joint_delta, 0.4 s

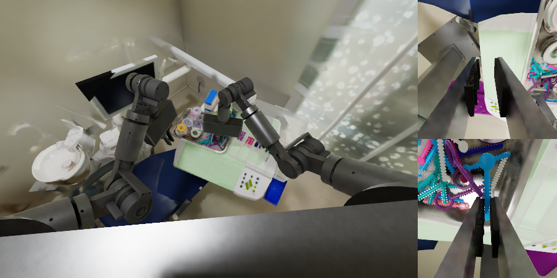R joints 139 -97 -103 -56 -2 108 47, 521 -96 64, 3 -1 -100, -27 -96 0, 6. L joints 44 117 -82 -75 11 127 -97, 479 132 159, -9 -15 -98, 86 -50 0, 14. Torso joints 361. Base. Head -5 58. Camera 64 -6 816, 53 -4 -85, -8 -100 -1

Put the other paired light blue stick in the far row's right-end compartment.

R500502501498501500498498 L500500500500500500500499 B500500500 E501499
